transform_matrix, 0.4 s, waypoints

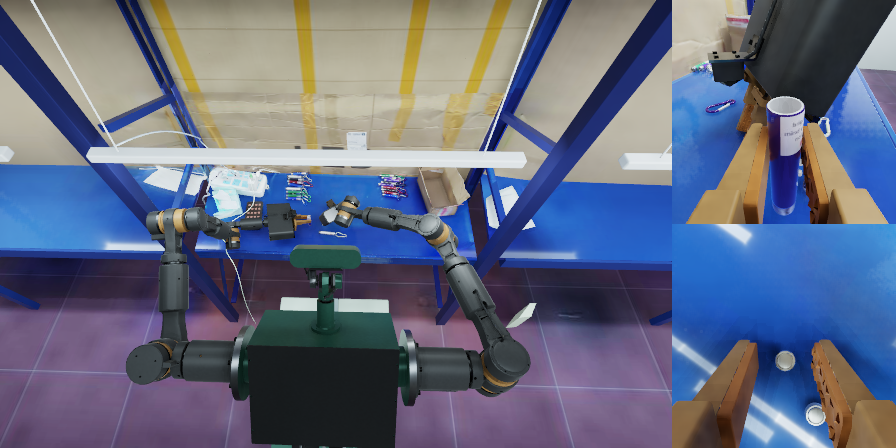R 625 16 15, 37 27 -89, 58 -81 0, 22. L 565 107 82, 21 -97 -14, -98 -21 1, 12. Camera -168 -45 1219, 53 3 -85, 3 -100 -2
right matrix: 0.723 0.581 0.373 0.625 0.517 -0.814 0.265 0.016 0.458 0.001 -0.889 0.015; gripper: 0.022
left matrix: 0.039 -0.977 0.208 0.565 -0.137 -0.212 -0.968 0.107 0.990 0.009 -0.142 0.082; gripper: 0.012

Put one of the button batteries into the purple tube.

right matrix: 0.725 0.579 0.372 0.624 0.515 -0.815 0.266 0.016 0.457 -0.001 -0.889 0.015; gripper: 0.016
left matrix: 0.027 -0.978 0.205 0.565 -0.136 -0.207 -0.969 0.107 0.990 -0.001 -0.138 0.082; gripper: 0.000
